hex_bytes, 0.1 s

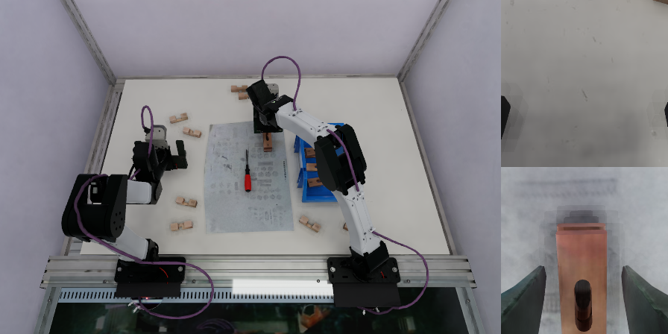R 45 903 646, -1 83 56, 100 -1 2, 44. L -281 901 554, 7 38 92, 100 -4 -6, 87. Camera 948, -1 88 48, 100 2 0

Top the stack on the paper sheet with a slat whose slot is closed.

8397FB7AB81C8247FE77B800800800800800800013
